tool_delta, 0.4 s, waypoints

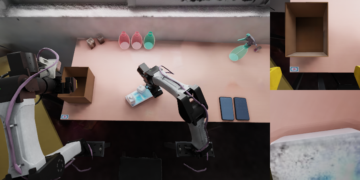R 128 838 319, 20 97 10, 49 -1 -87, 86. L -316 545 226, 1 90 43, 100 -1 1, 94. Camera 852, 1 94 34, 100 -1 0

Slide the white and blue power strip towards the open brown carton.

R484502493498495504460
